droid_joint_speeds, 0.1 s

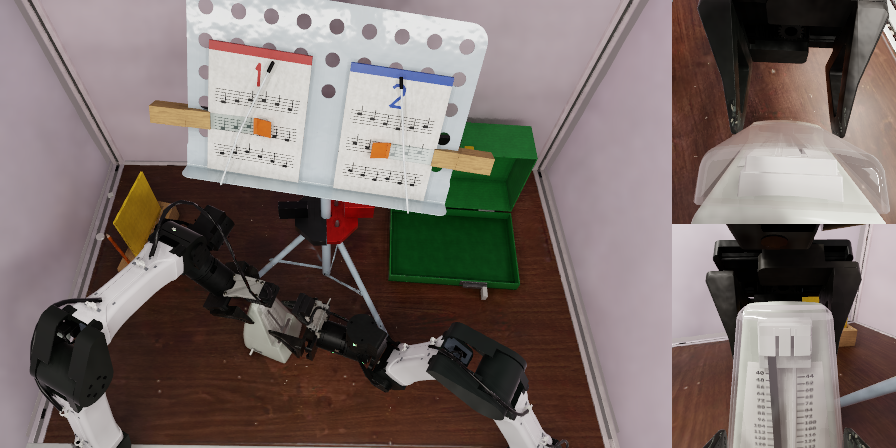R joints 58 124 58 66 -12 0, 264 93 131, 33 94 -1, 94 -33 1, 64. L joints -27 105 88 -66 38 80, 282 145 146, -20 -60 -78, -95 32 0, 60. Camera -123 -12 1113, 53 0 -85, 1 -100 1

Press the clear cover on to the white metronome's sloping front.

[-0.02, -0.26, -0.38, 0.12, -0.02, 0.00, 0.76, 0.01, -0.03, -0.05, 0.01, 0.02, 0.03, 0.80]
